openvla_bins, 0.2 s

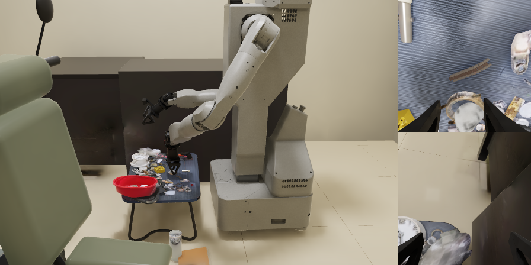R -338 -82 2264, -78 57 27, -7 -50 86, 89. L -144 216 2045, 0 93 36, 24 35 -91, 44. Base. Head 0 75. Camera 943, 0 -94 -34

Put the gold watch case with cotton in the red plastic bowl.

128 128 128 128 128 128 253 127 128 127 128 128 128 109 128 128 128 128 128
